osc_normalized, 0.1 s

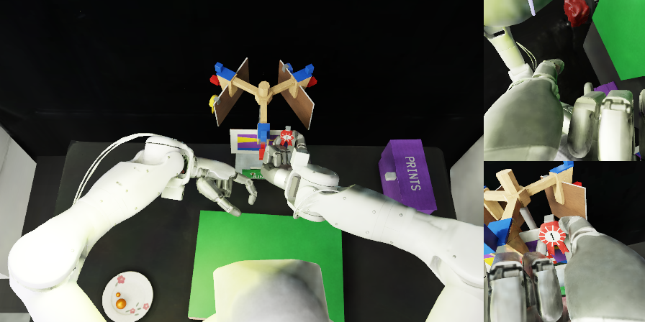R 596 -53 278, 100 -2 2, -2 -80 59, 32, tips -48 -77 198, -44 -116 199, -22 -77 99, -1 -79 92, 17 -86 81. L 411 56 263, -72 -53 -44, 69 -50 -52, 47, tips -50 70 198, -48 127 199, -20 76 100, 0 77 94, 19 84 83. Camera 49 44 1232, 45 1 -90, 2 -100 -1

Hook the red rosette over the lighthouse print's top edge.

[0.000, 0.000, -0.009, 0.000, 0.000, 0.000, 0.60, 0.000, 0.000, 0.000, 0.000, 0.000, 0.000, 0.000, 0.000, 0.000, 0.000, 0.000, 0.000, 0.000, 0.000, 0.000, 0.000, 0.000, 0.000, 0.000, 0.000, 0.000, -0.04, 0.000, 0.000, 0.000, 0.000, 0.000, 0.000, 0.000, 0.000, 0.000, 0.000, 0.000, 0.000, 0.000, 0.000, 0.000]
